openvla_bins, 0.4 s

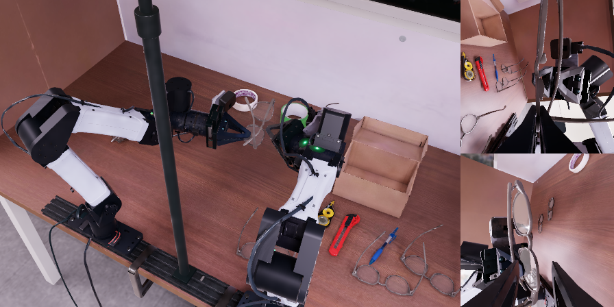R 101 -44 1069, -55 -31 77, 46 67 59, 34. L 36 -45 1085, 97 23 -12, 2 -50 -87, 4. Camera 1021, 0 -70 -72

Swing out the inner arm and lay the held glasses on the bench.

128 128 128 128 128 128 93 128 128 128 128 128 128 0
